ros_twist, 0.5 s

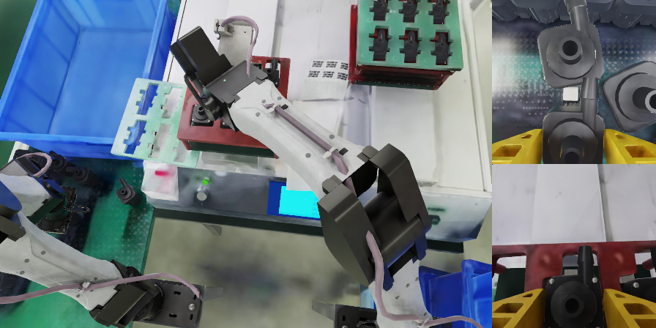R 446 103 296, 72 -1 -69, -2 -100 0, 40. L 155 523 74, -3 43 -90, 100 6 0, 40. Camera 54 6 880, 32 9 -94, 13 -99 -6

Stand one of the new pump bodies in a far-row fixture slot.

right_twist: {linear: {x: 0.002, y: 0.003, z: 0.116}, angular: {x: 0.02, y: -0.02, z: 0.00}}
right_gripper: {position: 0.000}
left_twist: {linear: {x: 0.014, y: 0.020, z: 0.064}, angular: {x: 0.07, y: -0.04, z: -0.01}}
left_gripper: {position: 0.000}
